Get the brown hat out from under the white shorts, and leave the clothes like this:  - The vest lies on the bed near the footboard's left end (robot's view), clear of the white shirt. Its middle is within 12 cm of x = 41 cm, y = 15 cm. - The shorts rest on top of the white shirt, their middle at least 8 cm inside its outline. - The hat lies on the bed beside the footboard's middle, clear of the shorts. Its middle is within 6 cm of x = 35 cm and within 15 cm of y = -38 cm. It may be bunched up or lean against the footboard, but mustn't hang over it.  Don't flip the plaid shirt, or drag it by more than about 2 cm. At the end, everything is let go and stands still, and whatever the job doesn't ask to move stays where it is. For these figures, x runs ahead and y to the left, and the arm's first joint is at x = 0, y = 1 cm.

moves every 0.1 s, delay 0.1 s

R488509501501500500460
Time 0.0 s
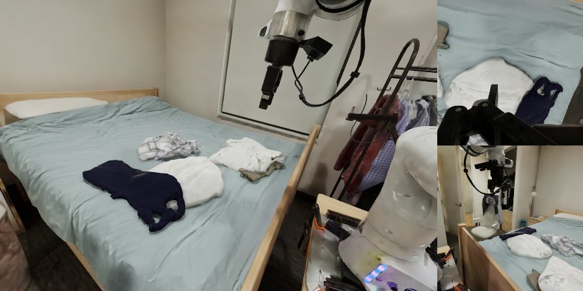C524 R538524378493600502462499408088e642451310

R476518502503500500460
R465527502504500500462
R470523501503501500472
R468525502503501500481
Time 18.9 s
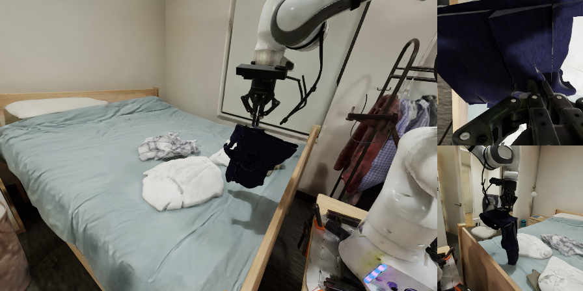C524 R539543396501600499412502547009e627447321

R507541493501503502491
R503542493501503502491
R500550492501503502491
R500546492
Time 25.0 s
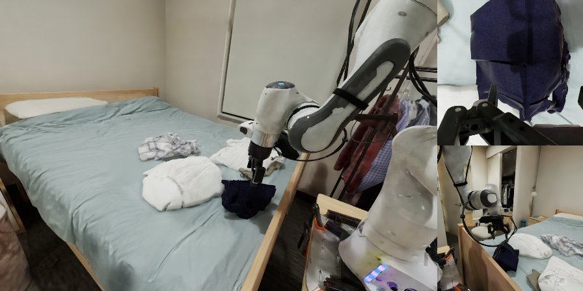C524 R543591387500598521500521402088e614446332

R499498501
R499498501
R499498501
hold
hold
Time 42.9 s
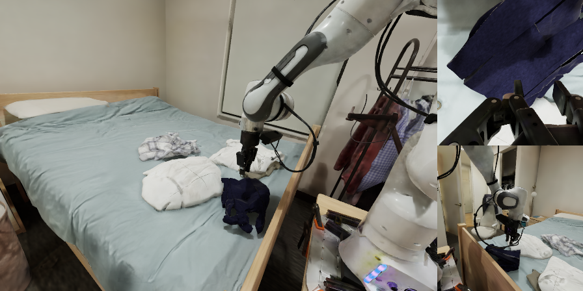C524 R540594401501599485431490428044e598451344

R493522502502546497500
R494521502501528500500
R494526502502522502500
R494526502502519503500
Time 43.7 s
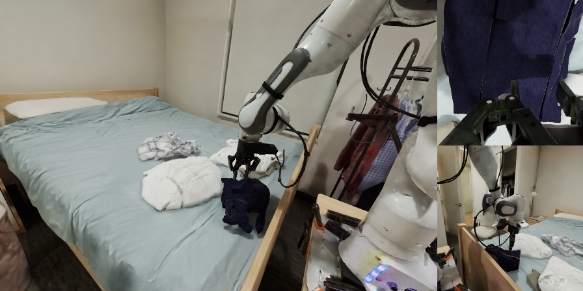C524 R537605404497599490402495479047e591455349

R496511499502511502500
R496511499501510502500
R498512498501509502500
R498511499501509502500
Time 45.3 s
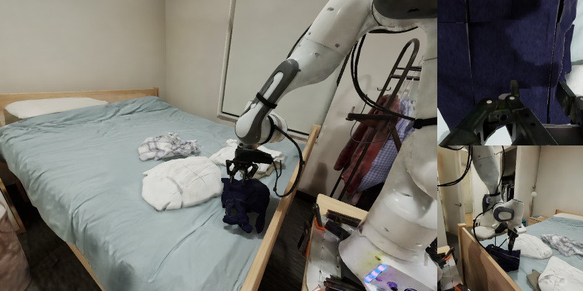C524 R535611404493600494400493495047e587457352

hold
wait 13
R501503499
R500506499
R500509499
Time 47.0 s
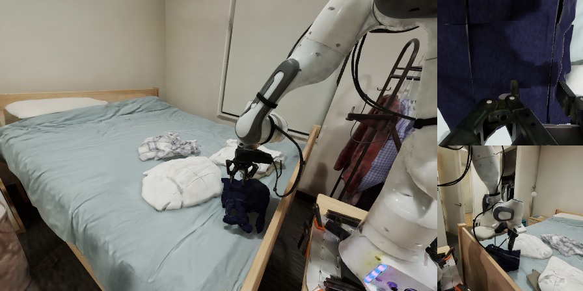C524 R535611404493600494400493495047e587457352

R499510500
R498512500
R497515501
R497517501
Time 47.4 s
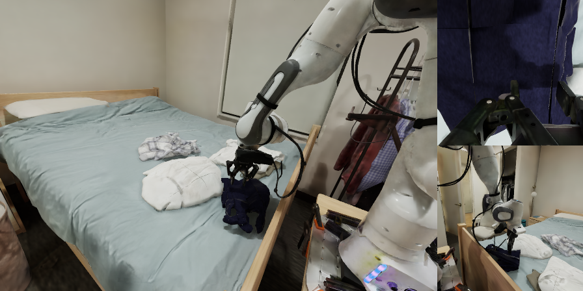C524 R535612403493600494400493495047e586457352

R497517502
R497517502
R497517503
R497518503
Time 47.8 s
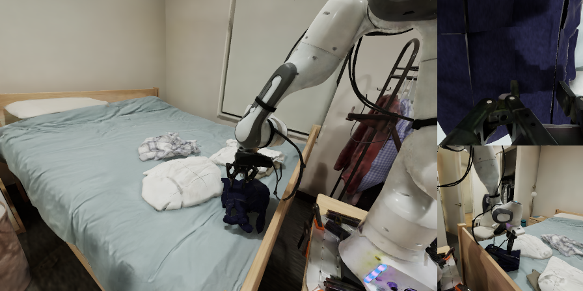C524 R535614403493600494400493495047e585458353

R497518504
R497519504
R497520504
R497521503
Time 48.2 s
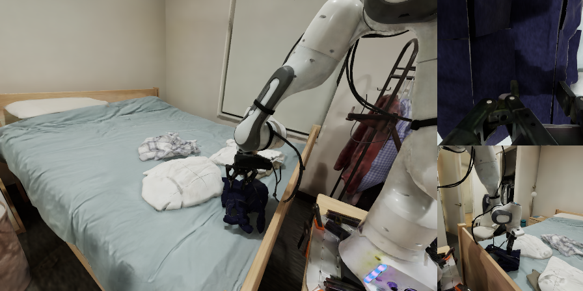C524 R535616402493600495400493496047e584459354

R500500500500500500500
hold
hold
hold
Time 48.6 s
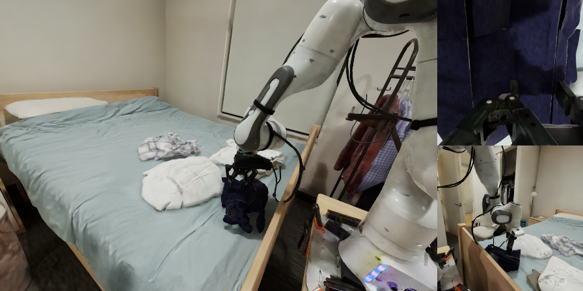C524 R535615403493600496400492496047e584459353

R501502500
R501503500
R501506500
R501507500500500500460
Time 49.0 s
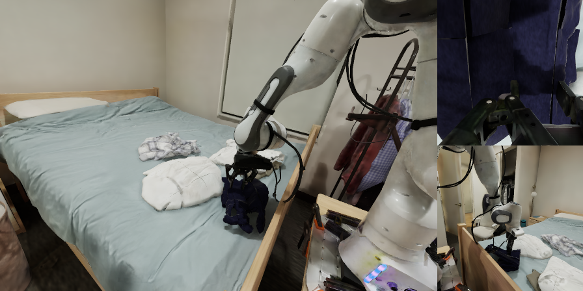C524 R535615403493600496400492496047e584459353

R500509500500500500460
R500509500500500500460
R499508501500500500466
R497507501500500500476
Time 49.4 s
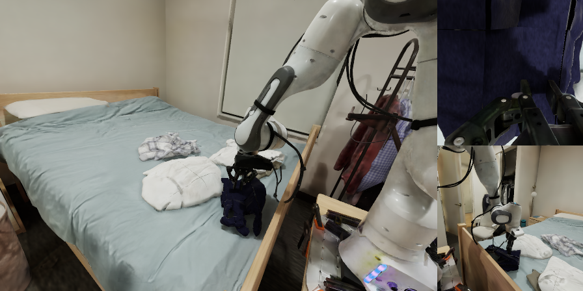C524 R535616402493600496400493496021e584459353

R498509500500500500483
R498509500500500500483
R498508500500500500483
R498508500
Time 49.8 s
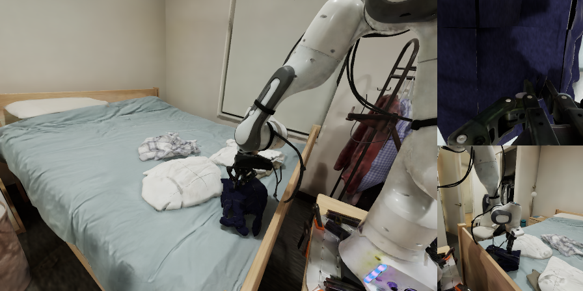C524 R535616402493600496400493497017e584459353

R498508500
R498508500
R498508500
R498508500
R498510500
R497511500
R497512500
R500500500
hold
R500499500
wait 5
R502489498500501500490
R503480496499503500490
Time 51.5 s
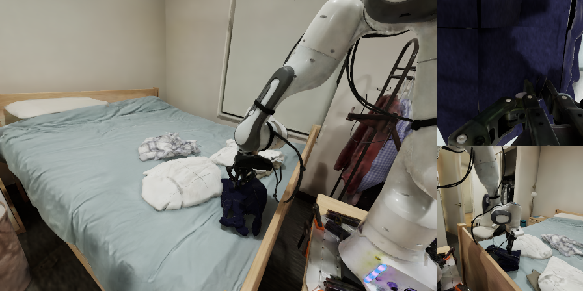C524 R535616402493600496400492497017e584459353

R505470493499504500490
R505463490498504500490
R506458486499510499490
R506457483500515498490
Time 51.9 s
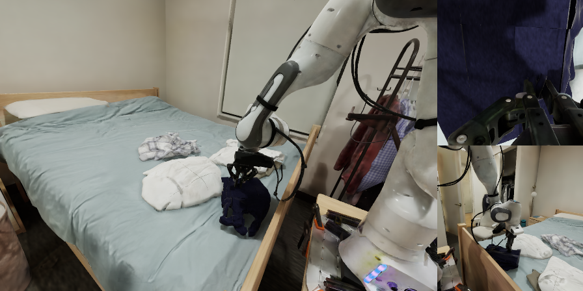C524 R535611401492600495400492502017e587457350

R506458480501520498490
R505460478502522498490
R505461477502524498490
R506462477502524497490
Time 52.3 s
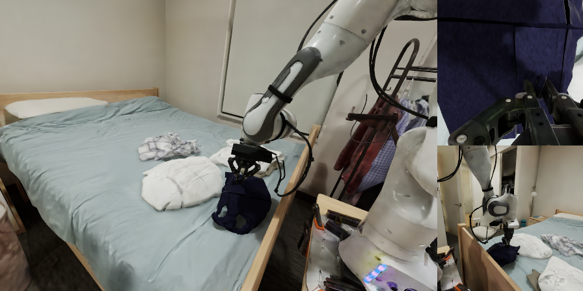C524 R535603397493600498403494521017e594452343

R507463477502524497490
R507463478502524497490
R508471484502517498490
R508479490501510498490
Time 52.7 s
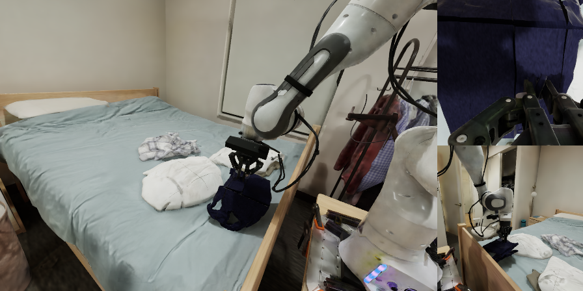C524 R535595391495600501410496544017e602449337

R508486494501505499490
R507491497
R506493499
R506493499
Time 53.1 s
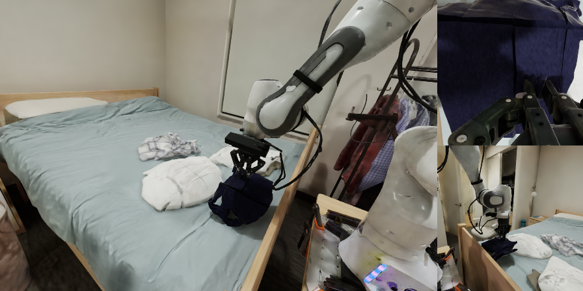C524 R535592389495600502414495550017e605448335

R505493499
R504494500
R503496501
R502498502
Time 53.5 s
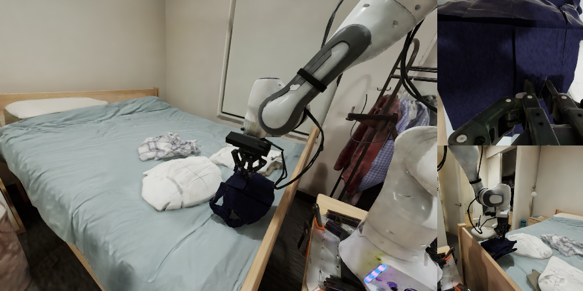C524 R536591388497600502414496550017e607447334

R501499502
hold
hold
hold
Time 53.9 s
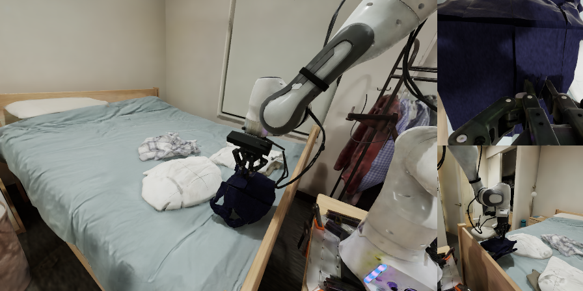C524 R537590389497600502414496550017e608447334

hold
hold
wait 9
R492494489496499501490
R485487477493499501490
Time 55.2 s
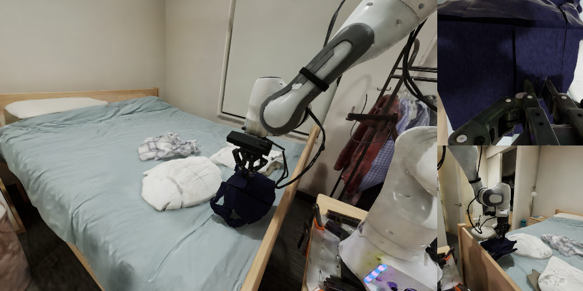C524 R537590388497600502414496550017e608447333

R484486475492499502490
R479483466490499503490
R478482460489499504490
R481485465490499503490
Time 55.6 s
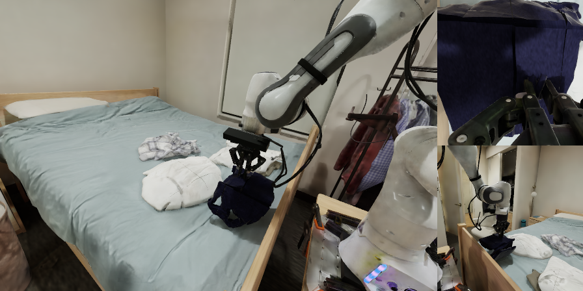C524 R532586382496600495413499550017e609447332

R479490461492499503490
R477495459494500502490
R480498464495500502490
R478504461496501501490
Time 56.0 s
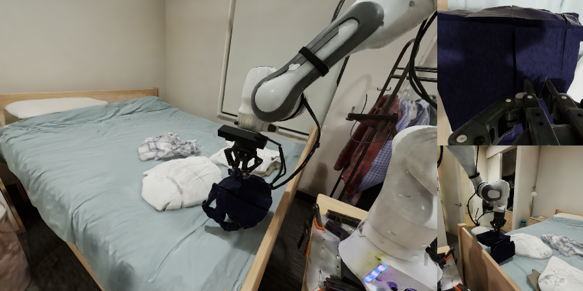C524 R527584372494599490412500548017e609447330

R476508460497503501490
R479509466498503501490
R476513465498503501490
R473516464499504501490
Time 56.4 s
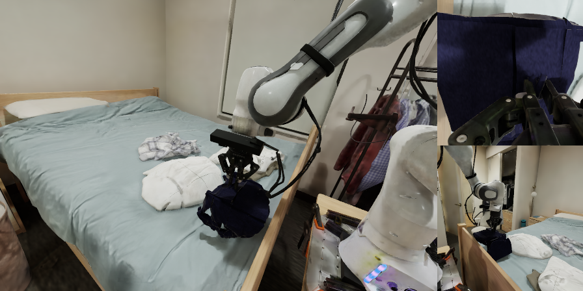C524 R523585363495599489412501547017e608447329

R476515470499504501490
R474520468499504501490
R472523467498504502490
R476520474498504502490
